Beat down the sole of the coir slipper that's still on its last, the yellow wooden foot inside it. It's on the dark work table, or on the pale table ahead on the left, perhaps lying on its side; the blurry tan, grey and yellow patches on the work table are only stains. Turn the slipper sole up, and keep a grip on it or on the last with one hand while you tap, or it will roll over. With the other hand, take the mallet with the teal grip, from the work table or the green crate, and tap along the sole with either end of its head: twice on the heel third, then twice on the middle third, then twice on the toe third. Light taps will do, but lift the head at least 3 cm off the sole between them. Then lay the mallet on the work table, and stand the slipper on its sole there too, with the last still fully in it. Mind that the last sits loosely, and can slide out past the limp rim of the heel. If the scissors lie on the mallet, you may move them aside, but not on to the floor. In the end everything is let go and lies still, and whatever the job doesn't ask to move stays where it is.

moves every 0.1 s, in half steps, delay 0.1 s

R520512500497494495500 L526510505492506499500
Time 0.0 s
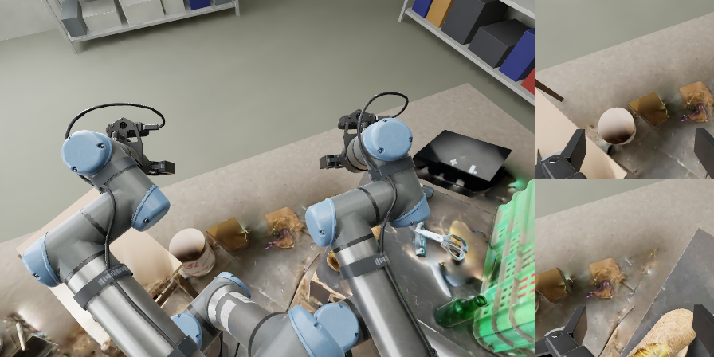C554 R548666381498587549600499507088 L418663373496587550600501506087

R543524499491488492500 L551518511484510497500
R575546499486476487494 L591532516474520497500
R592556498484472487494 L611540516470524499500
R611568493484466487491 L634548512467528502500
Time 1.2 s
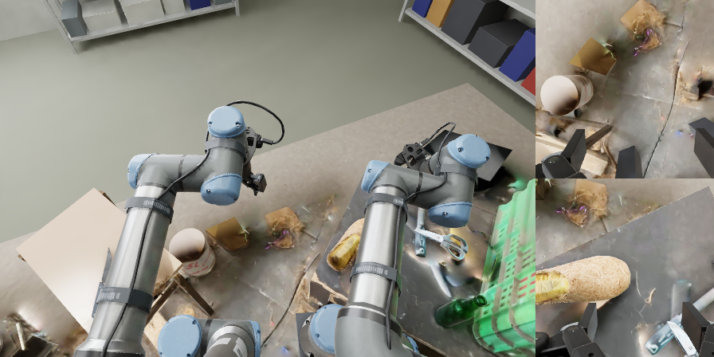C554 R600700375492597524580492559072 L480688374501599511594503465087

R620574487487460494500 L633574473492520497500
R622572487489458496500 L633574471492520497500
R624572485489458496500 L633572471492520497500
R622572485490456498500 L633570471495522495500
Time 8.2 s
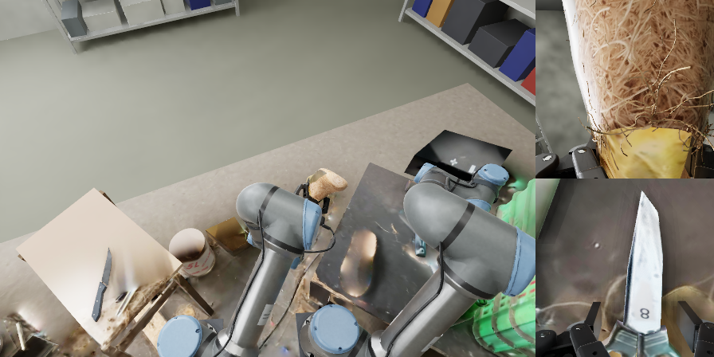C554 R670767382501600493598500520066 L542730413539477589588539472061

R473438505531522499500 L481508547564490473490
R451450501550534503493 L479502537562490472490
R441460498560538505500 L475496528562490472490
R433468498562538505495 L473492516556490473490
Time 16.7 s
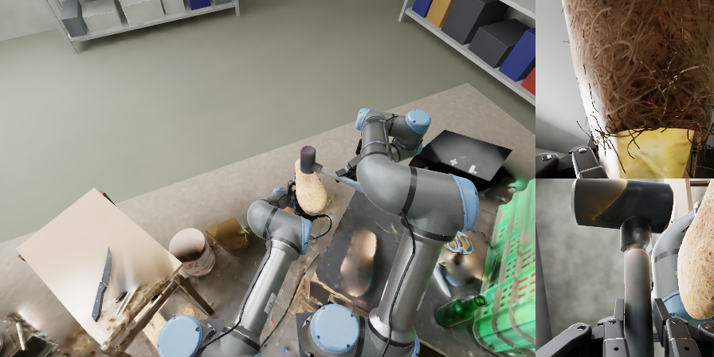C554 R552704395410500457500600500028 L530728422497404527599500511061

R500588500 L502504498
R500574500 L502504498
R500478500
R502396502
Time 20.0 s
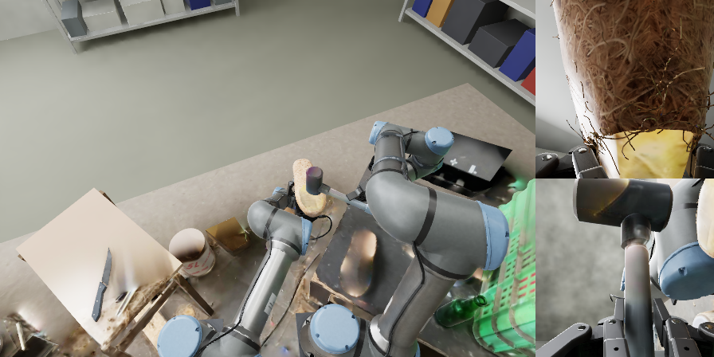C554 R556700373409509459505599511027 L530729422497404528599500511061

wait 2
R505488497506500499490 L508512510491502506490
R512476492514498499490 L519526520481502513490
R532504479538492494490 L535548535468504521490
R550542472557484490490 L541562542461504526490
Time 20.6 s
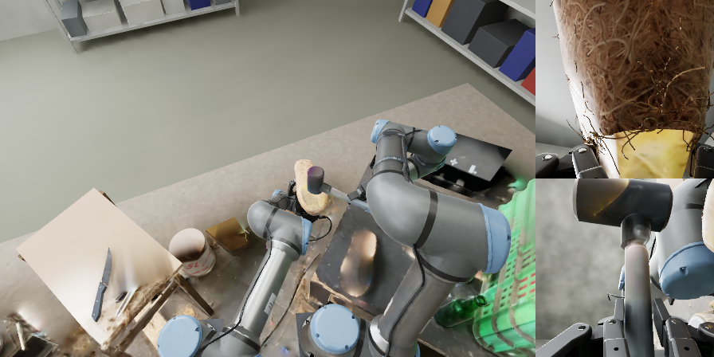C554 R557699372410511459505599514027 L532731423501405533599504510061

R567580465570478486490 L550580549450506532490
R575590465571474486490 L556588553443508535490
R586598462571470490490 L559578555439510534490
R592596463572466493490 L562564554438512532490
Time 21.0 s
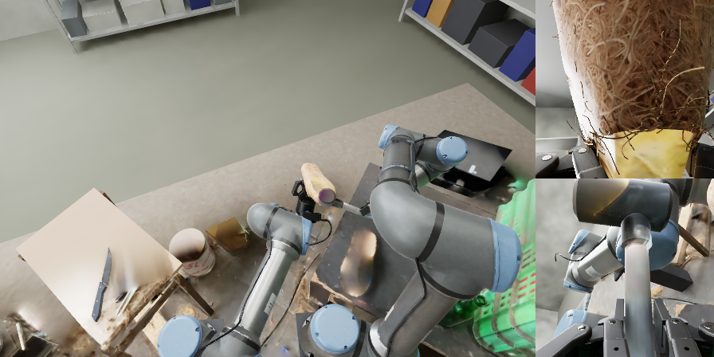C554 R570712366418537457507582557027 L542745433522425562596528500061

R592592459571464498490 L560544549436514527490
R591588457571462502490 L561530545435514525490
R587584456570462506490 L560508537433512521490
R585582458570462504490 L562494531434510519490
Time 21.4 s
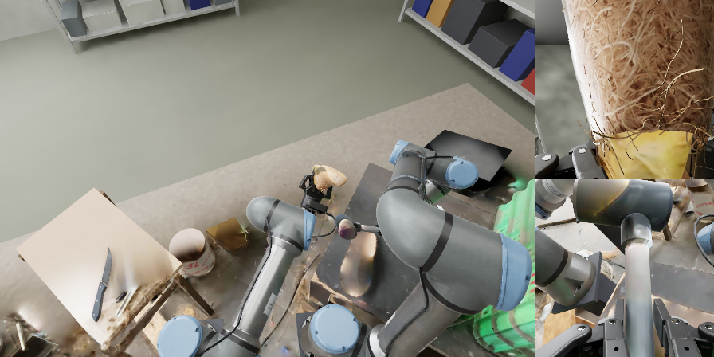C554 R586730359428557461491548587027 L553754443539461584589540478061

R582582462569464502490 L562480515432510514490
R581584466569466498490 L560476503432508514490
R572582472562470493490 L558476480430506514490
R565580475555474489490 L556478469432504514490
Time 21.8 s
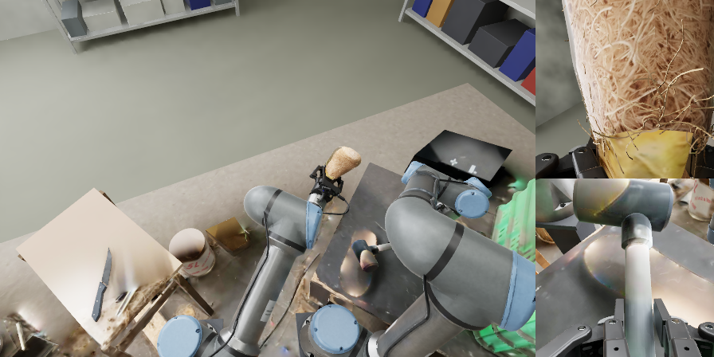C554 R601746352435571473469507595027 L565751445546504589583534456061

R541574487532484491490 L554484449432502514490
R521570494517492497490 L554488436432500516490
R504556499 L551498418432498518490
R502544498 L549502409433498521490
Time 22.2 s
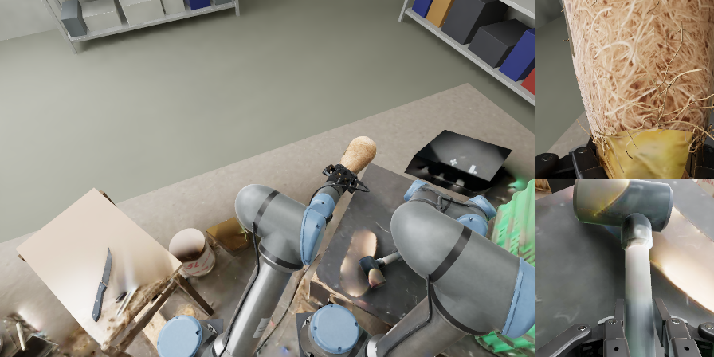C554 R608759350440578482460490591027 L575749436544547577579520442061

R500522500500500500527 L543508396435496523490
R500510500500500500527 L540508389435496525490
R500500500500500500527 L537508385438494528490
R500498500500500500522 L534506386442494528490
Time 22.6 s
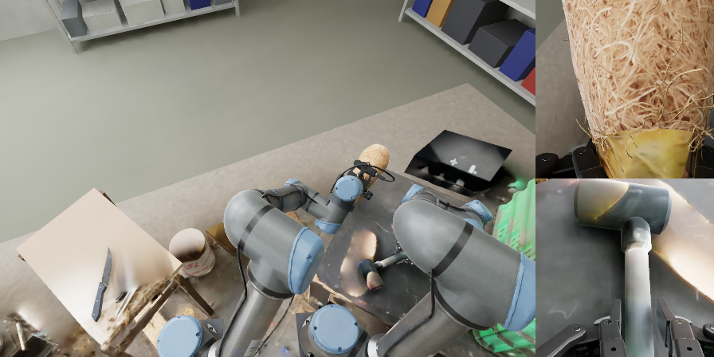C554 R608763349440578483460490591039 L583751416532581550579506439061

R511484504500500500510 L529506393450496528490
R523470506 L525508403457496525490
R541450511 L520516420464496522490
R547440512 L520524432470496521490
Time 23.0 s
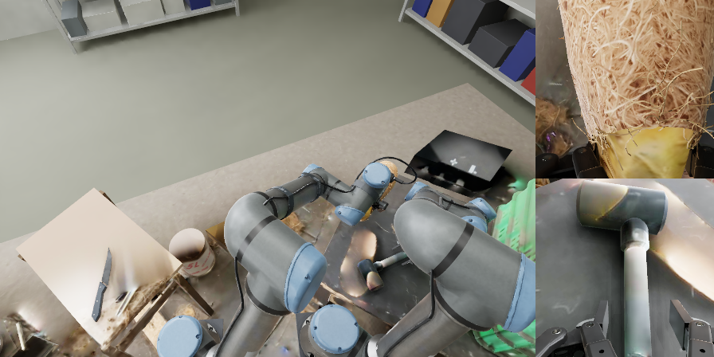C554 R611760350440578482460490591055 L588752397516596522580501440061

R546444514 L511542461481498513490
R539454511 L505548483493500505490
R523476506 L501548504493500505490
R510490502 L504542511486500510490
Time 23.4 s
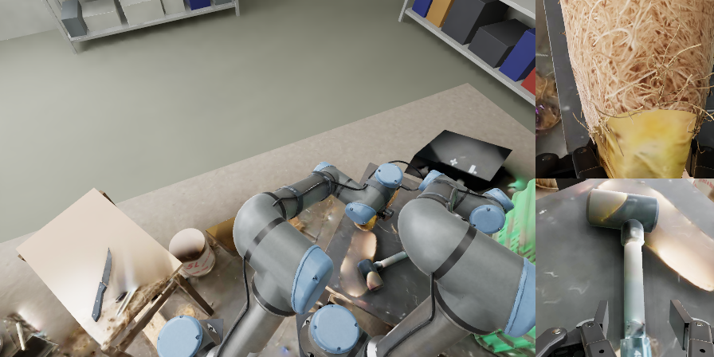C554 R618751353440578483460489591055 L590758390508599511581500441061

L509532516479500517490
L511526516476500518490
L511520518474500520490
L509522516472500519490
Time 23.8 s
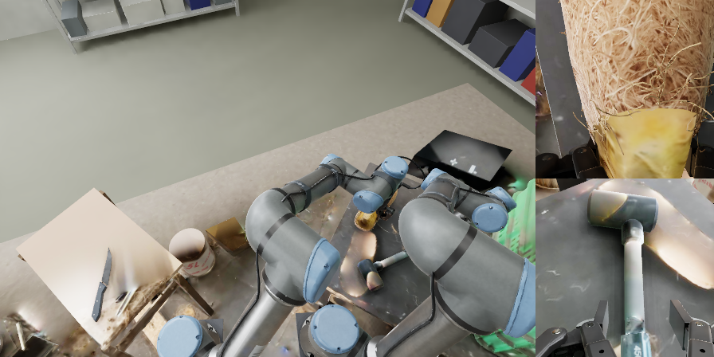C554 R619750353440578483460489591055 L592763392499600498580500441061

L504516511483500513527
L501512504493500505527
L498506502500498500527
L500502502500498500520
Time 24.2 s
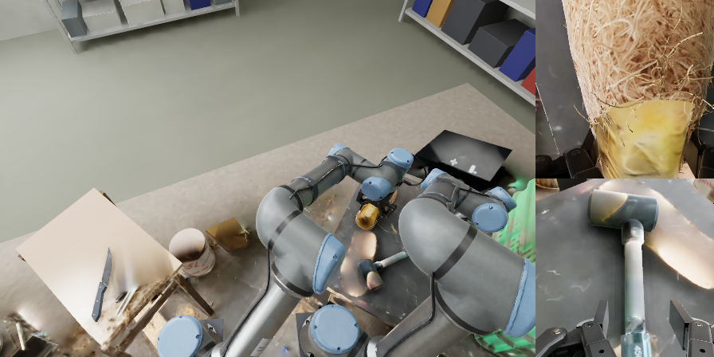C554 R619750353440578482460490591055 L593764394492599489580500441074

L499484504500500500507
L501466506
L505438509
L506422511
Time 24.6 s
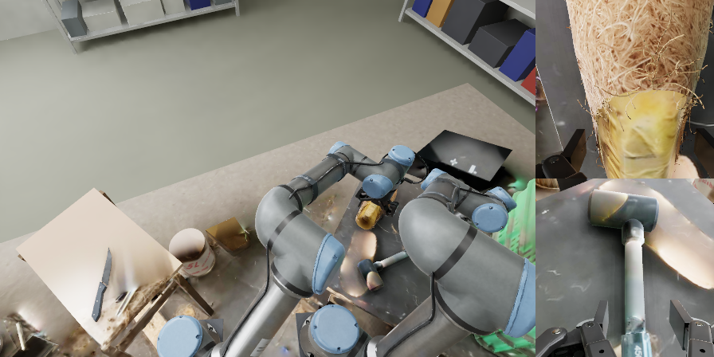C554 R619750353440578483460490591055 L594760394492599489580500440087

L506414511
L504416511
L504428511
L503438509
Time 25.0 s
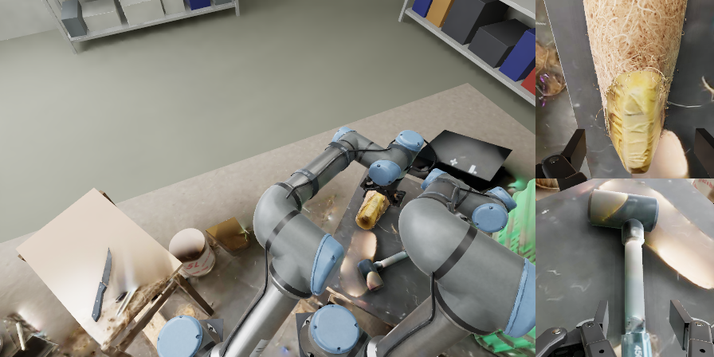C554 R619750353440578483460490591055 L595745396492599489580500440087

L501468506
L500490502
L500504502
L500504502
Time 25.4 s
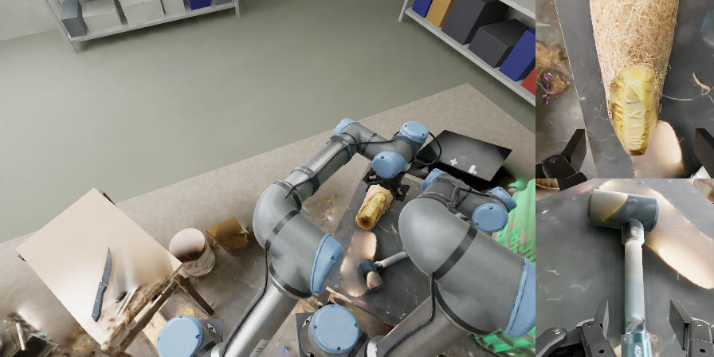C554 R619750353440578483460490591055 L595738397492599489580500440087

L500504502
L500504502
L498504502
hold
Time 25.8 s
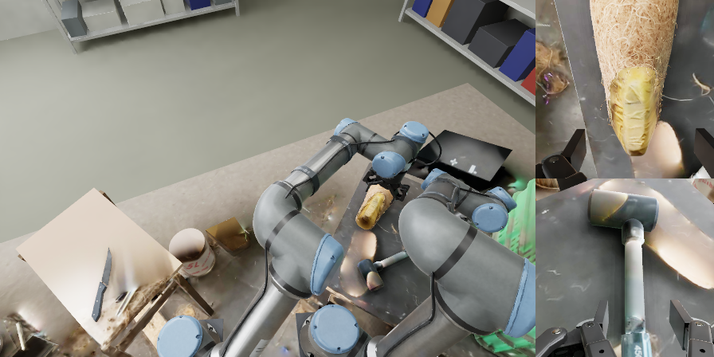C554 R619750353440578483460490591055 L595738397492599489580500440087

hold
hold
hold
hold
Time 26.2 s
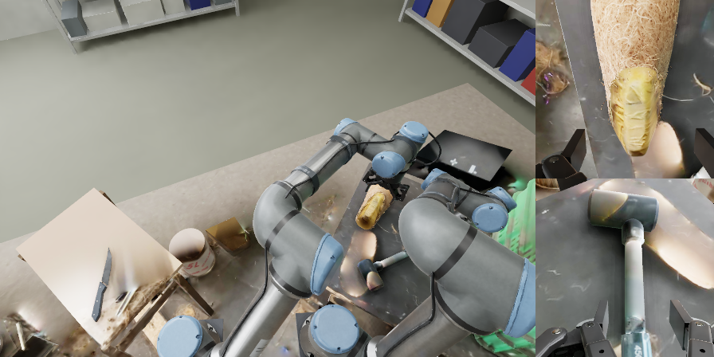C554 R619750353440578483460490591055 L595739397492599489580500441087

hold
hold
hold
hold
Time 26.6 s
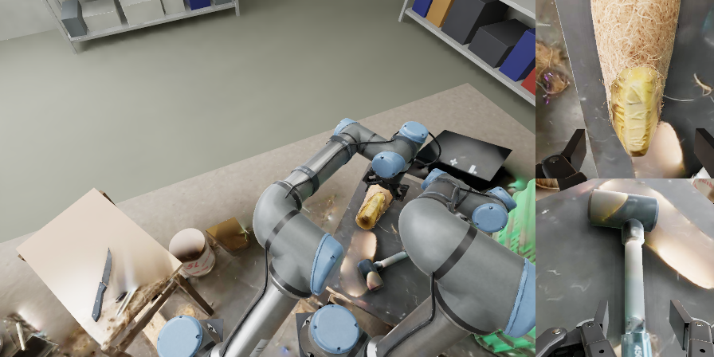C554 R619750353440578483460490591055 L595739397492599489580500441087

done
